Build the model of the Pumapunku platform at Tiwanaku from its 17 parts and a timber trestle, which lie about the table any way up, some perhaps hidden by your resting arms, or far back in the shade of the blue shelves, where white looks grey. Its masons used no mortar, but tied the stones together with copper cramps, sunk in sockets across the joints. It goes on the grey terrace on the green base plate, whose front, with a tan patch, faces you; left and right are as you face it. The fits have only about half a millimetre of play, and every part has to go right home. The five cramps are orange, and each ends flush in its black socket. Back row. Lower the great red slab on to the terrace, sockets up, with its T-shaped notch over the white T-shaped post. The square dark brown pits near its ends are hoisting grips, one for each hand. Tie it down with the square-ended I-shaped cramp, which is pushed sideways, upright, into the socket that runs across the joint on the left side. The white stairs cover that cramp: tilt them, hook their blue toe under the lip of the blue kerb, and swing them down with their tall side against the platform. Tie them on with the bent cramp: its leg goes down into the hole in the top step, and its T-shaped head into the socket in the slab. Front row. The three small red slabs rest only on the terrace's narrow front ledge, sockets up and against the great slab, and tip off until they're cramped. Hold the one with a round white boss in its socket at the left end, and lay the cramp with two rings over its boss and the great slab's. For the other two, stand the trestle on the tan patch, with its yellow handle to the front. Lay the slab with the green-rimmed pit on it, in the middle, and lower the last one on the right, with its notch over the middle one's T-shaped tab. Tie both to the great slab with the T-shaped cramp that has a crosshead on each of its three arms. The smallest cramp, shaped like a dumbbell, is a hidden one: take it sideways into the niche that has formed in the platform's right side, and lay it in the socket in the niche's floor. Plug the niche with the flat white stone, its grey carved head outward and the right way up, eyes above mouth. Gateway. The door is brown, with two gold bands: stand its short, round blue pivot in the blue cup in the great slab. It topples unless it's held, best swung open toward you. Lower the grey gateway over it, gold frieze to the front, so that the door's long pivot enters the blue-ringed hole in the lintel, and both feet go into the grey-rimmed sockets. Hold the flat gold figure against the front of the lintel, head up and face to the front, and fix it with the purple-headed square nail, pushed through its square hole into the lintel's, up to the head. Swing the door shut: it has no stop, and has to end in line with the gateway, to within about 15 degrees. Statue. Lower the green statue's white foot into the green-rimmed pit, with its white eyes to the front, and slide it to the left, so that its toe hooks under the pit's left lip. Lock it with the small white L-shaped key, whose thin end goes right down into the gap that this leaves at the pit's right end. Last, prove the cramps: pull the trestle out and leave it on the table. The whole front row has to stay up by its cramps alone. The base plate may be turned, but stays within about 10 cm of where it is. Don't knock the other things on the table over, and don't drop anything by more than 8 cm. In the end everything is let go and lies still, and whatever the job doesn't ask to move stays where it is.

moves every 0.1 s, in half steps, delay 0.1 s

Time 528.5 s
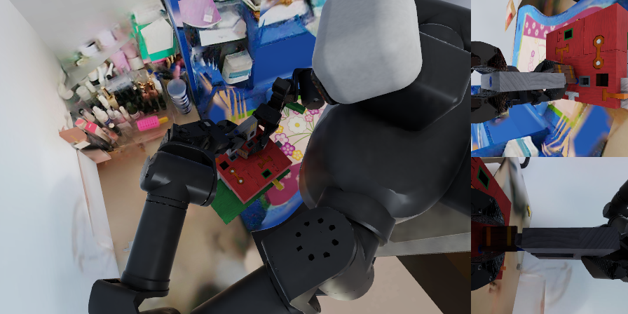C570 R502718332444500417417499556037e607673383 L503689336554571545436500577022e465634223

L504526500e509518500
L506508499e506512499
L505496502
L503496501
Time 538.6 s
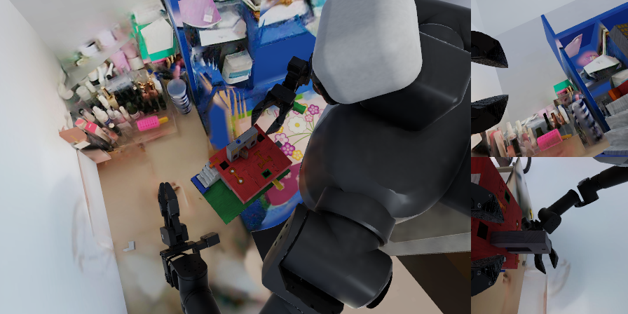C570 R515718350444499417417500556047e612668388 L447707304476466591453586520039e500662208

L494514431524458459500
L493516428524458459500e571510477
L491520420527460460500e572508479
L487522412528458457500
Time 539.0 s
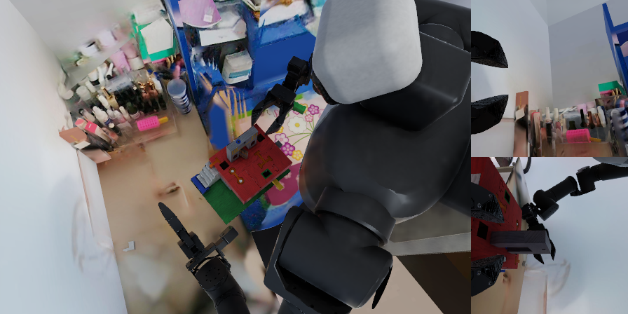C570 R515718350444499417417500556047e612668388 L444710289439464571473593525039e512663203

L490526404528462457500
L495530402530464458500
L495538393533466459500
L498540389537468459500
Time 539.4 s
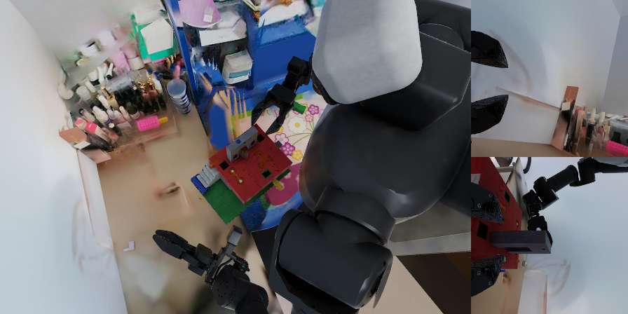C570 R515718350444499417417500556047e612668388 L441717268413476542494591541039e523662198

L500542384538470461500e546482479
L503542386539472462500e544482480
L507546380540472464500
L510544383540474469500
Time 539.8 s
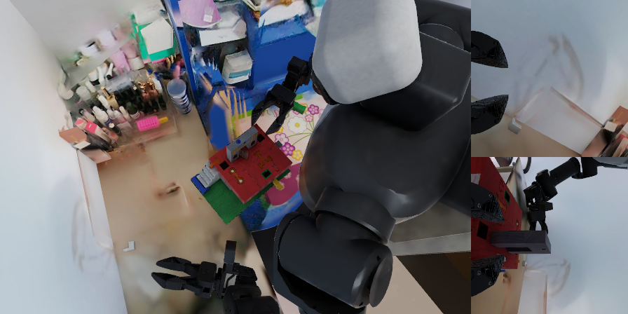C570 R515718350444499417417500556047e612668388 L440725244401495516507574567039e530658194

L515542383542474472500
L519540383543474474500
L531538384541474479500
L541536385540474482500
